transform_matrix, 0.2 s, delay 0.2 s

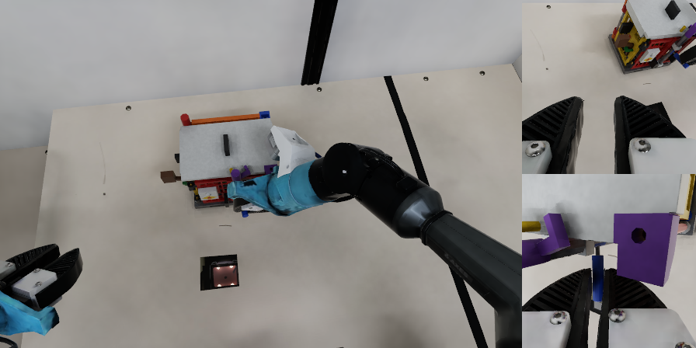R 328 -24 104, 18 55 -82, 2 -83 -56, 9. L 253 231 199, 65 -44 -63, -36 -90 26, 23. Camera 119 -21 686, 41 -5 -91, -13 -99 0
right matrix: 0.983 0.021 0.181 0.328 -0.083 -0.831 0.550 -0.024 0.162 -0.556 -0.815 0.104; gripper: 0.009
left matrix: 0.675 -0.355 0.647 0.253 -0.054 -0.898 -0.437 0.231 0.736 0.260 -0.625 0.199; gripper: 0.023

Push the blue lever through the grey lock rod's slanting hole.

right matrix: 0.983 0.002 0.185 0.330 -0.104 -0.820 0.562 -0.024 0.153 -0.572 -0.806 0.105; gripper: 0.000
left matrix: 0.674 -0.355 0.648 0.253 -0.054 -0.898 -0.437 0.231 0.737 0.260 -0.624 0.199
